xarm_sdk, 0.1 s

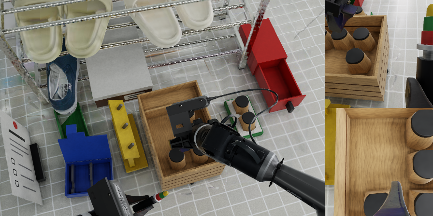R 324 -66 189, 46 4 -88, 7 -100 -1, 54. L 174 84 231, 25 -82 -52, -97 -20 -15, 16. Camera 19 79 997, 43 -10 -90, -22 -98 0
right.set_servo_cartesian([324.3, -66.2, 189.4, -179.6, -27.8, 3.8])
right.set_gripper_position(457)
left.set_servo_cartesian([173.5, 83.7, 230.9, -163.9, -57.6, -91.9])
left.set_gripper_position(136)

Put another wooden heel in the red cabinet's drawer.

right.set_servo_cartesian([310.9, -42.6, 187.3, -180.0, -28.0, 3.4])
right.set_gripper_position(458)
left.set_servo_cartesian([173.6, 83.7, 230.7, -163.9, -57.6, -91.9])
left.set_gripper_position(0)
